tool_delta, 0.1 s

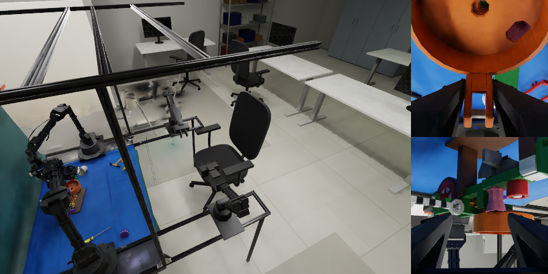R -973 1007 821, 59 67 -45, 59 2 80, 49. L -837 994 812, -6 96 26, -97 1 -24, 21. Camera 1182, 0 63 77, 100 0 0

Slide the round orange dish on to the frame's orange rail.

R500500500500500500501 L499505499500500500479
